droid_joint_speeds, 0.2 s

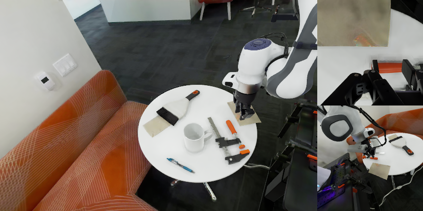R joints -10 26 5 -150 -20 175 -27, 404 -5 84, -1 0 -100, -64 77 1, 42. Camera 354 528 718, 50 -48 -72, -82 -54 -20

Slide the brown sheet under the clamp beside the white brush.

[-0.32, -0.02, 0.06, 0.04, 0.01, -0.05, -0.24, 0.52]
